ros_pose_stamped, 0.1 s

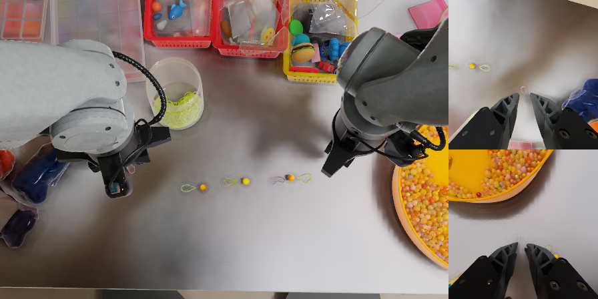R 332 -179 41, 0 -1 -100, -72 70 0, 18. L 338 142 40, 0 0 -100, -11 99 0, 19. Camera 102 19 827, 29 -3 -96, -9 -100 0
right_pose: {position: {x: 0.3317, y: -0.1789, z: 0.0409}, orientation: {x: 0.390, y: -0.921, z: 0.002, w: 0.003}}
right_gripper: {position: 0.0182}
left_pose: {position: {x: 0.3383, y: 0.1421, z: 0.0398}, orientation: {x: 0.053, y: -0.999, z: -0.001, w: 0.002}}
left_gripper: {position: 0.0186}

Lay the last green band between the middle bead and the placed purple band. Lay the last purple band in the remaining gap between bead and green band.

right_pose: {position: {x: 0.3345, y: -0.1820, z: 0.0408}, orientation: {x: 0.355, y: -0.935, z: 0.002, w: 0.003}}
right_gripper: {position: 0.0186}
left_pose: {position: {x: 0.3382, y: 0.1409, z: 0.0398}, orientation: {x: 0.091, y: -0.996, z: -0.001, w: 0.002}}
left_gripper: {position: 0.0187}
